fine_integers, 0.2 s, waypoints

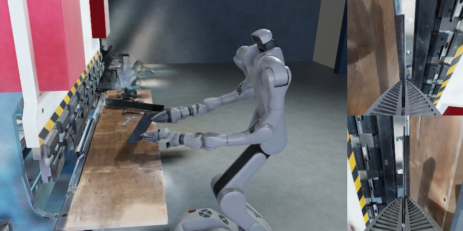R 386 -345 81, 97 21 -10, -10 3 -99, 2. L 469 -97 80, 82 -56 -10, 10 -3 99, 3. Base. Camera 570 1647 838, -15 -93 -34, -99 16 0
38553,-34453,8120,-13397,11479,-9751,245,46907,-9679,7966,15099,8311,7041,262,0,0,0

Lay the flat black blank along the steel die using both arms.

38561,-34468,8126,-13397,11485,-9761,0,46920,-9656,7963,15097,8315,7044,0,792,-529,55
